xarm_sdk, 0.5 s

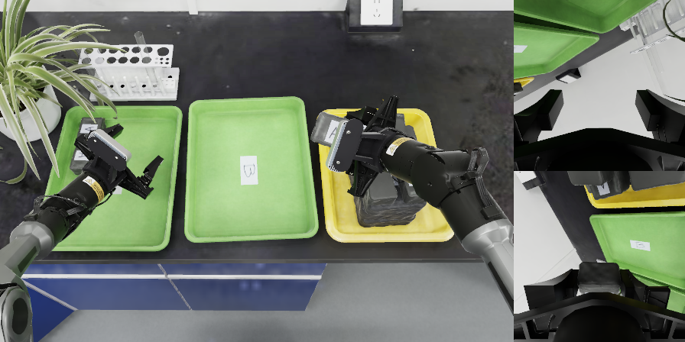R 381 -137 274, 67 38 -64, -74 29 -60, 53. L 418 255 169, 85 -37 -38, 50 78 37, 84. Camera -25 6 896, 48 1 -88, 2 -100 -1
right.set_servo_cartesian([380.7, -136.9, 274.2, -136.6, 28.4, -86.7])
right.set_gripper_position(523)
left.set_servo_cartesian([418.2, 254.9, 169.4, 136.3, 58.1, 108.3])
left.set_gripper_position(836)

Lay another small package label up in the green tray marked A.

right.set_servo_cartesian([409.4, -87.2, 274.1, -128.6, 19.7, -72.5])
right.set_gripper_position(116)
left.set_servo_cartesian([416.1, 195.1, 186.3, 117.7, 55.1, 81.0])
left.set_gripper_position(848)
